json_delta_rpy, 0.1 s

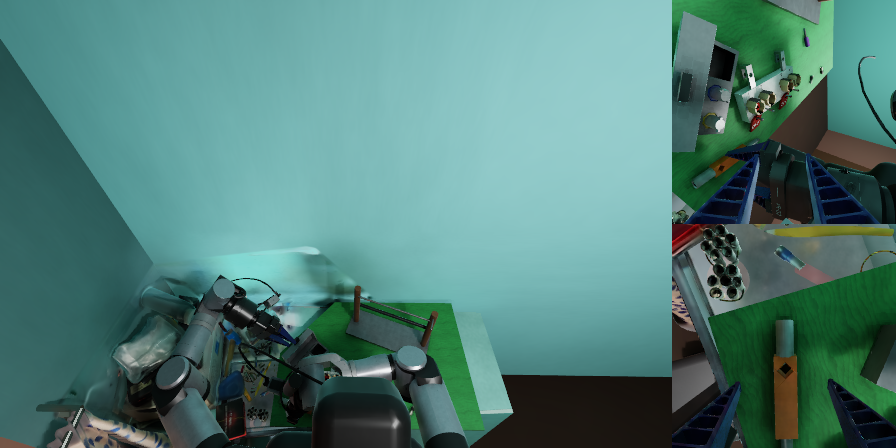R 259 163 111, 9 35 -93, 97 -25 0, 75. L 395 177 256, -20 -80 -57, -15 -55 82, 41. Camera -65 0 1267, 71 3 -71, 2 -100 -2

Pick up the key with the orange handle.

{"right": {"position": {"x": -0.5, "y": 0.9, "z": 0.1}, "rotation": {"roll": 0.2, "pitch": 0.0, "yaw": 0.1}, "grip": 0.71}, "left": {"grip": 0.41}}
